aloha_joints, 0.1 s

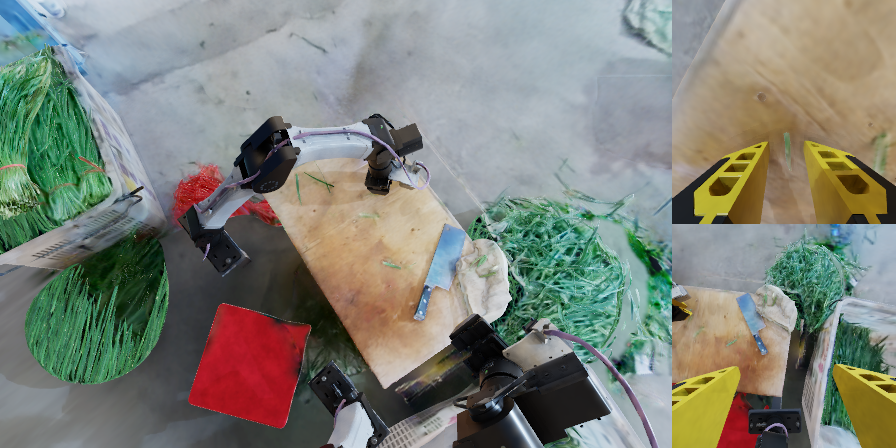R joints -12 76 98 -82 -5 -11, 276 -325 311, 51 -2 -86, 0 -100 3, 94. L joints -22 136 112 -56 5 33, 458 81 16, 12 -15 -98, -82 -57 -2, 34. Camera 105 -113 898, 19 21 -96, 75 -66 0
[-0.377, 2.379, 1.960, -0.984, 0.094, 0.574, 0.36, -0.212, 1.328, 1.714, -1.434, -0.088, -0.199, 1.00]

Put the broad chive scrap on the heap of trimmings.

[-0.376, 2.423, 1.945, -0.954, 0.096, 0.575, 0.37, -0.212, 1.328, 1.714, -1.434, -0.088, -0.199, 1.00]
